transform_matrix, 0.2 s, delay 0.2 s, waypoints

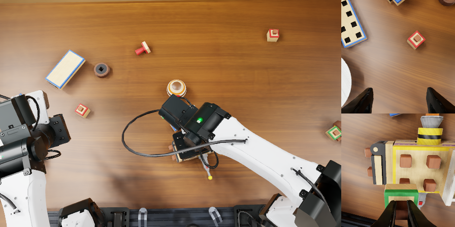R 189 -30 120, 1 3 -100, 29 -96 -2, 13. L 232 327 194, 48 13 -87, 28 -96 1, 52. Camera 33 30 903, 31 0 -95, -2 -100 0
right matrix: 0.956 0.292 0.011 0.189 0.292 -0.956 0.030 -0.030 0.020 -0.025 -0.999 0.120; gripper: 0.013
left matrix: 0.834 0.277 0.477 0.232 0.244 -0.961 0.131 0.327 0.494 0.007 -0.869 0.194; gripper: 0.052

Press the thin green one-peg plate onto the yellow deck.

right matrix: 0.958 0.287 0.002 0.190 0.287 -0.958 -0.002 -0.032 0.002 0.003 -1.000 0.108; gripper: 0.000
left matrix: 0.835 0.276 0.476 0.232 0.246 -0.961 0.125 0.327 0.492 0.013 -0.871 0.195
